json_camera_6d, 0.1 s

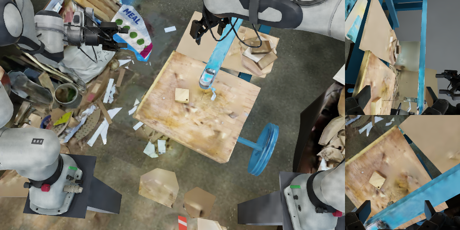R 129 -271 964, -2 46 89, 87 -44 24, 88. L -180 -310 1099, 98 2 19, 18 -39 -90, 88. Camera 1057, 1 -38 -92
{"right": {"position": [0.129, -0.271, 0.964], "rotation": [-0.498, -0.773, 0.393, 0.867, -0.436, 0.242], "gripper": 0.088}, "left": {"position": [-0.180, -0.310, 1.099], "rotation": [-0.060, -0.921, 0.385, 0.182, -0.389, -0.903], "gripper": 0.088}}

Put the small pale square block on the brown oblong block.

{"right": {"position": [0.081, -0.232, 0.992], "rotation": [-0.752, -0.552, 0.360, 0.654, -0.692, 0.305], "gripper": 0.088}, "left": {"position": [-0.180, -0.310, 1.099], "rotation": [-0.060, -0.921, 0.384, 0.182, -0.389, -0.903], "gripper": 0.088}}
